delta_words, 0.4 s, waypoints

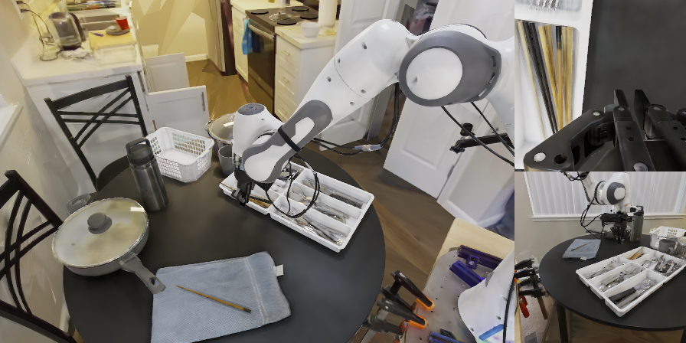R -49 688 687, -8 100 4, -47 0 -88, 14. Camera 785, -1 63 77, 100 1 0

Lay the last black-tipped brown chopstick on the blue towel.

R left 3 down 21 away 77 tipnear 4 cw 1 tipright 1 open 1
